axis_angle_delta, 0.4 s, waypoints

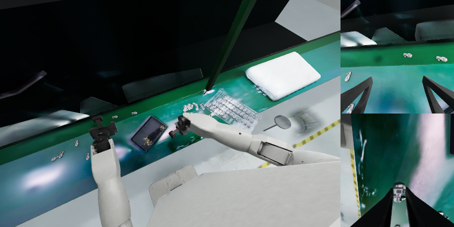R 398 -178 56, 0 -1 -100, 98 18 0, 23. L 600 273 170, 80 7 -60, -1 -99 -14, 89. Base. Head -25 62. Camera 183 33 875, 41 -21 -89, -43 -90 2

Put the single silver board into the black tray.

right position: 10.9 10.9 0.3; rotation: -0.02 0.01 1.00 12.8; gripper: 1.7
left position: 0.0 0.0 0.0; gripper: 8.9
base: 0.0 0.0 0.0
head: 0.0 -0.1
